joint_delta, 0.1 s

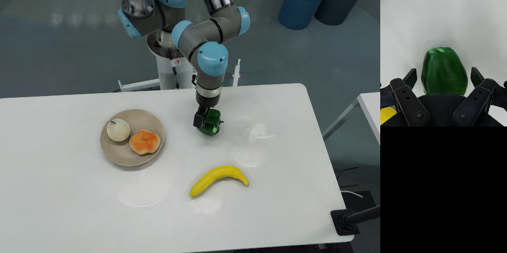R joints 136 -96 -124 -50 89 148, 402 231 50, 0 0 -100, -98 20 0, 88. Camera 883 277 854, -47 -10 -88, -23 97 1

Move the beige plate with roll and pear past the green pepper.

R499544516446489506501
